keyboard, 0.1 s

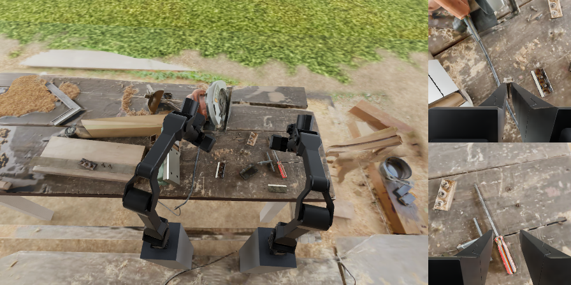R 331 830 499, 9 88 46, 98 1 -21, 30. L -64 783 508, 23 91 35, 84 -1 -53, 4. Camera 965, 1 85 53, 100 -1 0

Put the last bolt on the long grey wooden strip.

L> a28 r4 s5 q7 x4
